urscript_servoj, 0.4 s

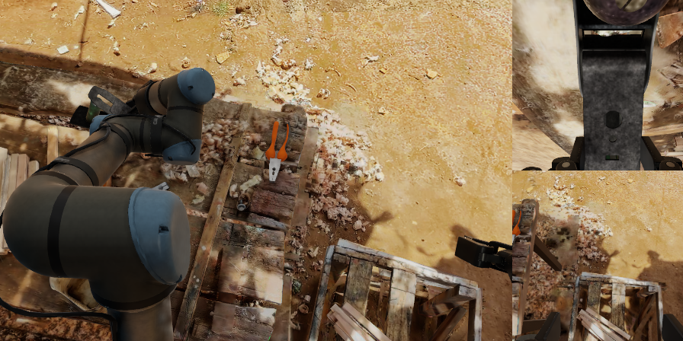R joints -72 -54 -110 -79 84 15, 368 -323 425, 48 2 -88, 1 -100 -2, 88. L joints -81 -125 -97 -32 134 111, 667 425 94, 8 70 -71, -99 10 -1, 50. Camera 112 -22 1073, 43 9 -90, 20 -98 0
servoj([-1.2635, -0.9393, -1.9200, -1.3841, 1.4676, 0.2699]) # right
rq_move(0) # right
servoj([-1.4190, -2.1730, -1.6949, -0.5542, 2.3357, 1.9419]) # left
rq_move(109) # left

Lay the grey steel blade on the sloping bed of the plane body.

servoj([-1.4203, -2.2083, -1.7049, -0.5108, 2.3362, 1.9403]) # left
rq_move(140) # left
